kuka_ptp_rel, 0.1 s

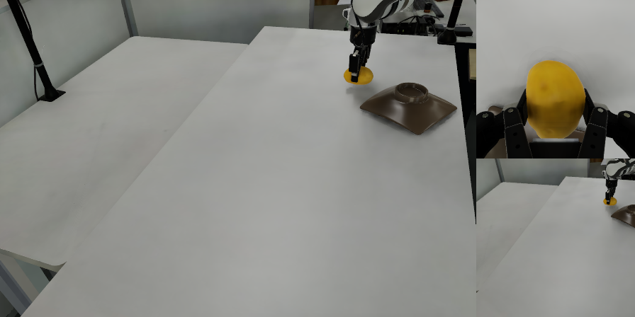R joints 12 22 -31 -107 15 126 -24, 598 -176 52, -2 1 -100, -3 -100 -1, 61. Camera 309 986 655, 44 -64 -63, -86 -51 -7

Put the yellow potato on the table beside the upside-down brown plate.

PTP_REL {A1 -0.02, A2 0.45, A3 0.02, A4 0.14, A5 0.22, A6 0.08, A7 -0.20}
GRIP(20.2)
